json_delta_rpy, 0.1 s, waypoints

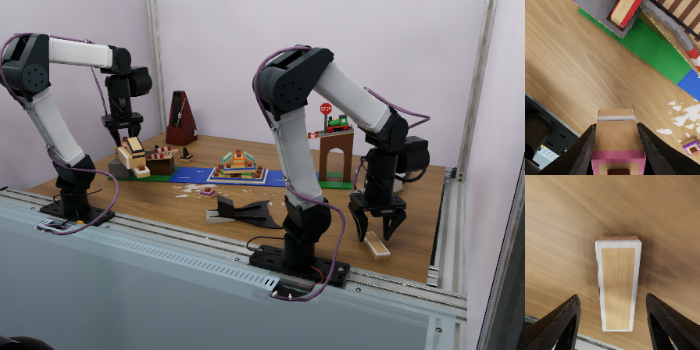R 135 -429 33, -1 1 -100, 53 -84 -1, 52. L 184 283 128, 1 -1 -100, 80 -59 1, 31. Camera -722 -550 503, 85 38 -37, 41 -91 0

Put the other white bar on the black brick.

{"right": {"position": {"x": 2.5, "y": -2.4, "z": -10.8}, "rotation": {"roll": -0.9, "pitch": -0.7, "yaw": -0.3}, "grip": 0.60}, "left": {"position": {"x": 0.0, "y": 0.3, "z": 0.4}, "rotation": {"roll": -0.3, "pitch": 0.0, "yaw": 0.6}, "grip": 0.20}}
